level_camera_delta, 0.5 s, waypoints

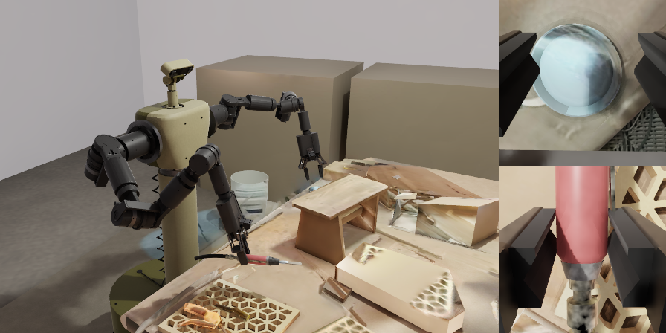R -15 752 1262, 29 96 -6, -17 -1 -98, 27. L 297 787 2027, 20 97 -14, -98 19 -8, 51. Base. Camera 876, 0 34 94, 100 0 0

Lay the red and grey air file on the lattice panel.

R512524426499547499473 L504519507502447501505 B500500500
